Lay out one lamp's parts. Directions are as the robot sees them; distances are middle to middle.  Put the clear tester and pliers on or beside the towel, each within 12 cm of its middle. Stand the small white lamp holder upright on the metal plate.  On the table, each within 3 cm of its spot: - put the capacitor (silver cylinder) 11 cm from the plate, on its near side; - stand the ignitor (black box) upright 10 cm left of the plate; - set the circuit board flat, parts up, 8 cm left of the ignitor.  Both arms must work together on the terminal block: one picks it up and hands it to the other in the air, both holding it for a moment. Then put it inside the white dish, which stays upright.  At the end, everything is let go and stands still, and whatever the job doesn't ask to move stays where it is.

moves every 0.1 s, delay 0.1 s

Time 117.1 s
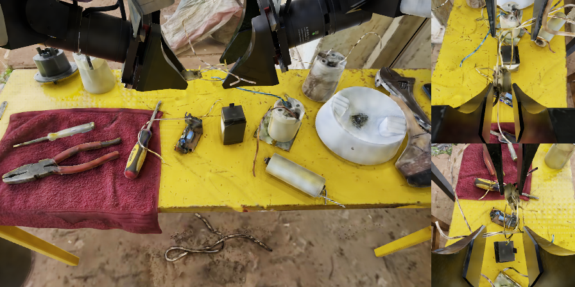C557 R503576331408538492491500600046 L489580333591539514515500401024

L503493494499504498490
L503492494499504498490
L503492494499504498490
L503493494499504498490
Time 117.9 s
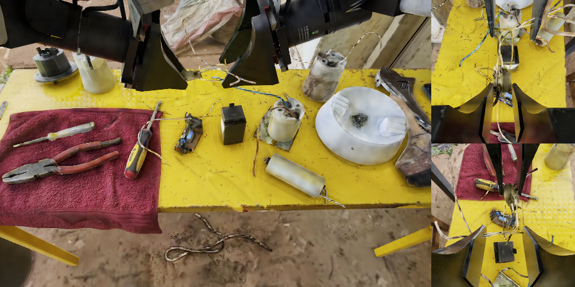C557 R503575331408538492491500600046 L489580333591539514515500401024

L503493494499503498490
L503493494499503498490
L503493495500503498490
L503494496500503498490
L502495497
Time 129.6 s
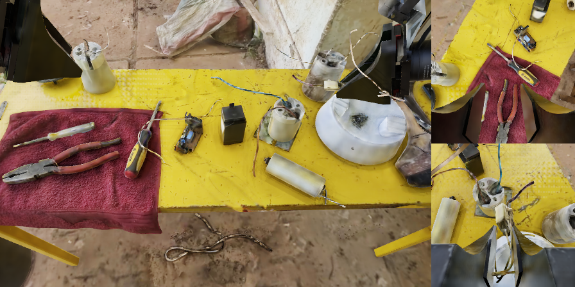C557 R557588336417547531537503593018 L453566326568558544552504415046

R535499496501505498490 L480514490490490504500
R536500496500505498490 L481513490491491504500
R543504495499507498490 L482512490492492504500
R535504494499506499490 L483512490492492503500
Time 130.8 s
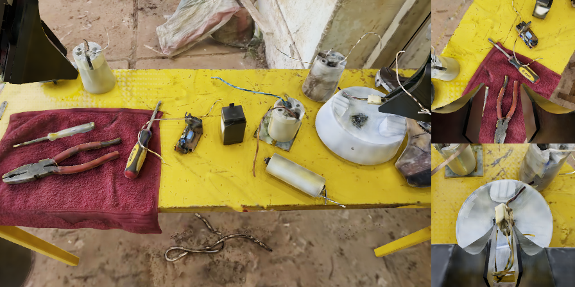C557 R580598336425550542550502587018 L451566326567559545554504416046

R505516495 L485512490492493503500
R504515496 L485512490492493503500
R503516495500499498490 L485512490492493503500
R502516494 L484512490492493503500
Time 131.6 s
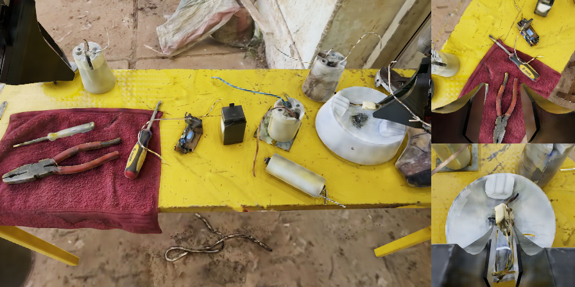C557 R580603337425550543550500587018 L450567325565560546556503417046

R500507493 L490510491494496502500
R500507492 L491510492494496502500
R500507492 L491510492494496502500
R500507492 L491509492494496502500
R500507492 L491510492494496502500
R500507492 L491510492494496502500
R500506492 L491509492494496502500
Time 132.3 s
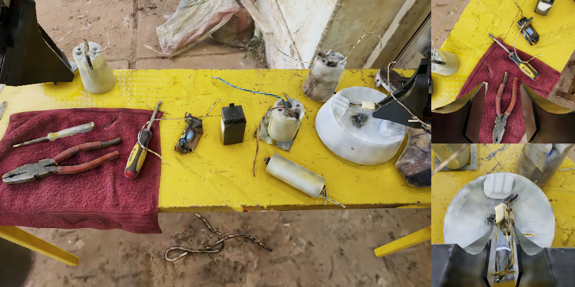C557 R580604338425550543550499587018 L449567325565561546556502417046

R499505493 L491509492494496502500
R499503495 L491509492494496502500
R500502496 L491509493495496502500
R500501497 L491509493495496502500
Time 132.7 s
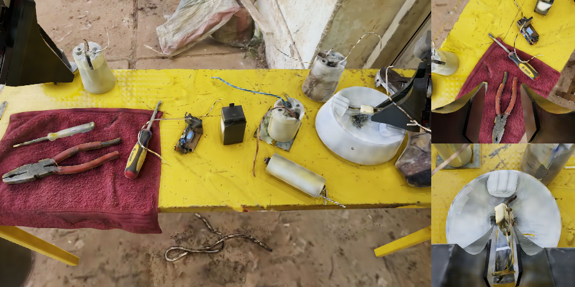C557 R580605337425550543549500587018 L449567325565561545556502417046

R500501497 L492508493495496502500
R500501497 L492508494495497501500
R500501497 L493508494495497501500
R500501497 L493508494496497501500
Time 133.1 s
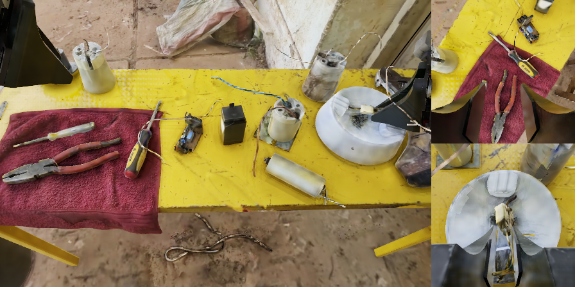C557 R580605337425550543549500587018 L449567325564562546557502418046

R500501497 L494507495496497501500
R500501497 L494507495496497501500
R500501497 L494507495496497501500
R500501498 L494507495496497501500
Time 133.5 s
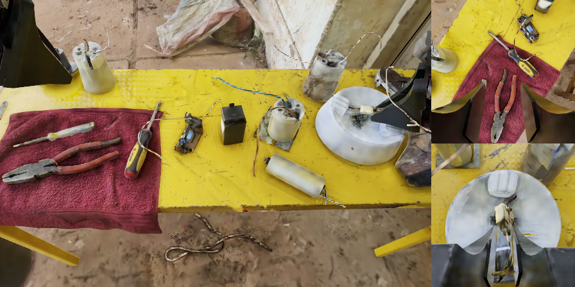C557 R580605336424550543549499587018 L449567324564562545557501418046

R500501498 L494507495496498501500
L494507495497498501500
L495507495497498501500
L496506496497498501500
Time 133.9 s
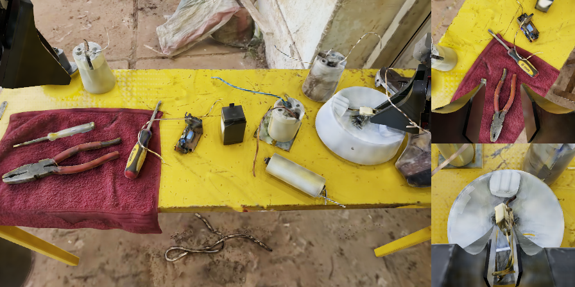C557 R579605336424550542549500587018 L448568324563563545558501418046

L496507496497498501500
L496507496497498501500
L496507496497499501500
R502499500500500499518 L496507496497499501500
R502499500500500499518 L496506496497499501500
R501499500500500499516 L496506496497499501500
L496506496497499501500
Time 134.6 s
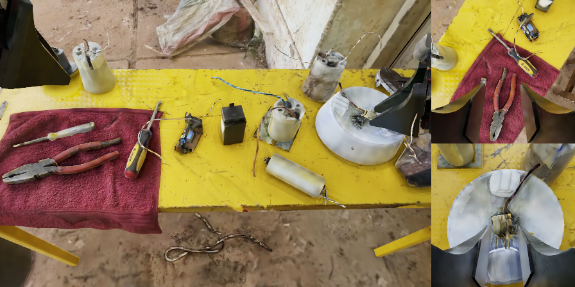C557 R579605336424550542549500587034 L448568324563563545558501419046

L496506497
L496506497
L496506497
R505486501501501498500 L496506497
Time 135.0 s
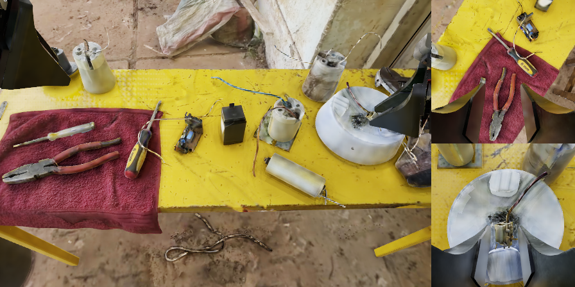C557 R579605336424550542549500587035 L448568324563563545558500419046

R510472501502502497500 L496506497
R511457499503501499500 L496506497
R511444498505500500500 L496506497
R512439492504499500500 L497505498
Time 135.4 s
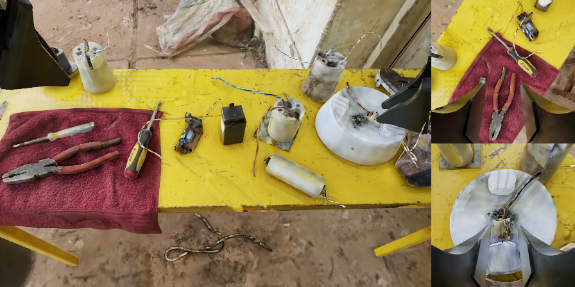C557 R582600336425550544550499587035 L448568324563563545558500419046

R511440485 L498505498
R511449481499498502500 L499504498
R508458480497498502500 L499504499
R503471481496497503500 L499504499
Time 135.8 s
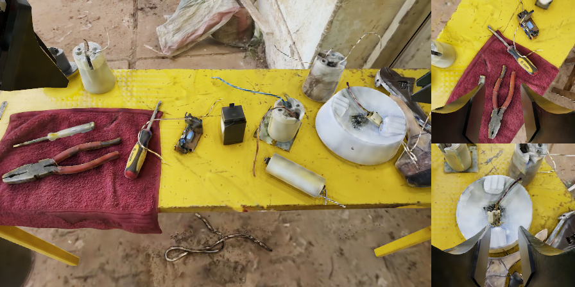C557 R588586335427551546551496586035 L447568323562564545559499419046

R499481485496497503500 L499503499
R497489489497498503500 L499503499
R497494493497499503500 L499503499
R497495496 L500503499
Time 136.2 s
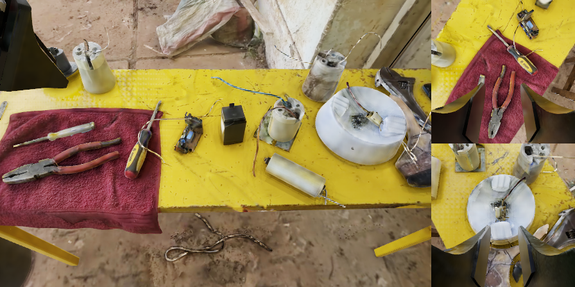C557 R590580331426551543549498587035 L447568323562564545559499419046

R498495498 L500503499
R499495499 L500503500
R499495499 L500502500
R499495500 L500502500
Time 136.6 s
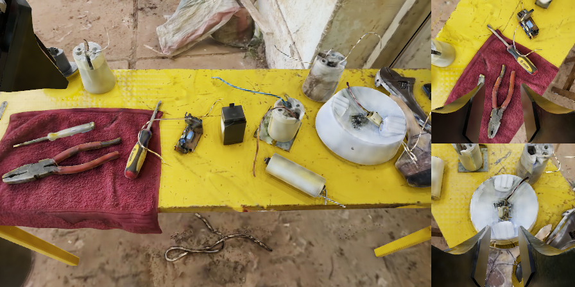C557 R589580331425551542549499587035 L447569323562564545559499419046

R499495500 L500502500
R499495500 L500502500
R499495500 L500502500
R499495500 L500502500
R499495500 L500502500
R499497500
hold
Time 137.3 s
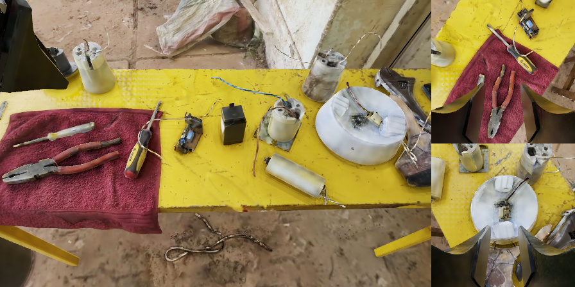C557 R589579330425551542549500587035 L447569323562564545559499419046

hold
hold
hold
hold
hold
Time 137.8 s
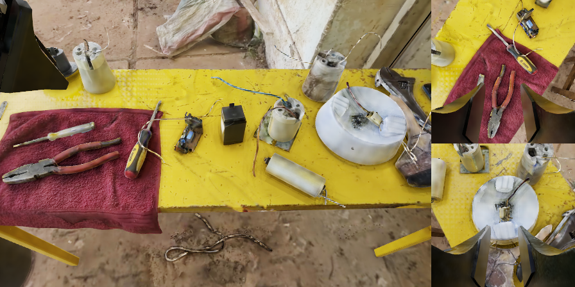C557 R589579330425551542549500587035 L447569323562564545559499419046

hold
hold
hold
hold
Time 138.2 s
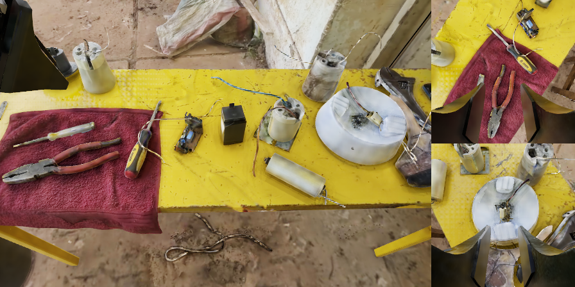C557 R589579330424550542549500587035 L447569323562564545559499419046

hold
hold
hold
hold
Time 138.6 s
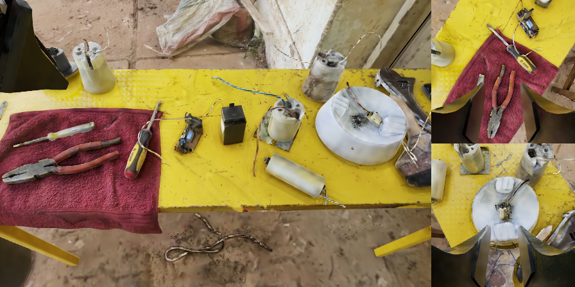C557 R589579330424550542549500587035 L447569323562564545559499419046

done
